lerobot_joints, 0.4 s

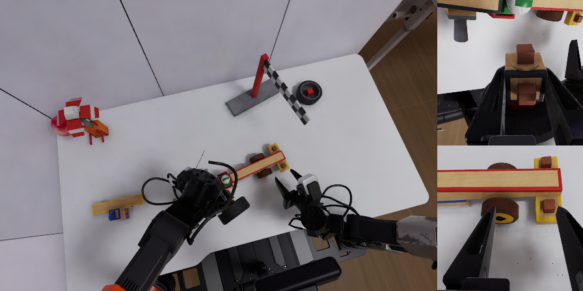R joints 63 84 -21 -28 -44 32, 234 -134 96, 87 20 -46, 18 -98 -8, 52. L joints -46 94 -80 44 -12 -68, 219 64 161, 15 -51 -84, 31 -79 53, 31. Camera 177 86 823, 27 -7 -96, -26 -97 0
{"right_j1.pos": 62.9, "right_j2.pos": 84.2, "right_j3.pos": -20.9, "right_j4.pos": -27.9, "right_j5.pos": -44.1, "right_j6.pos": 31.9, "right_grip.pos": 56, "left_j1.pos": -46.0, "left_j2.pos": 93.8, "left_j3.pos": -80.0, "left_j4.pos": 44.0, "left_j5.pos": -11.6, "left_j6.pos": -68.3, "left_grip.pos": 33}

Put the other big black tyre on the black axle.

{"right_j1.pos": 58.7, "right_j2.pos": 86.8, "right_j3.pos": -19.3, "right_j4.pos": -30.1, "right_j5.pos": -42.7, "right_j6.pos": 26.9, "right_grip.pos": 57, "left_j1.pos": -46.0, "left_j2.pos": 93.8, "left_j3.pos": -80.0, "left_j4.pos": 44.0, "left_j5.pos": -11.6, "left_j6.pos": -68.3, "left_grip.pos": 0}
